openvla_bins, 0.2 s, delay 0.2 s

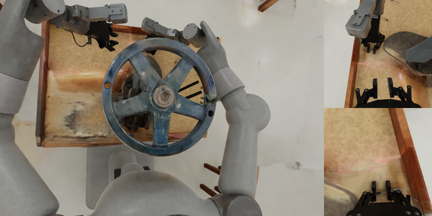R -81 -276 875, -79 -6 61, 15 -99 9, 18. L -166 -239 683, 43 -3 90, 10 99 -1, 20. Camera 868, 27 -4 -96

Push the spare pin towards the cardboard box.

136 129 130 128 129 133 68 128 128 128 128 128 128 76
